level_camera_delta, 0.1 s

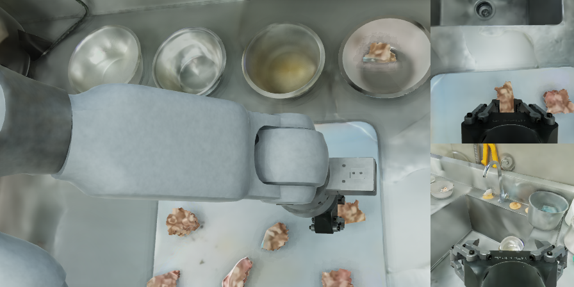R 615 634 94, -31 57 76, 92 -2 39, 102. L -54 811 165, 14 99 -2, -10 0 -99, 24. Camera 873, -29 89 34, 95 31 0

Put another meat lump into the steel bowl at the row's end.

L507470518500500500476
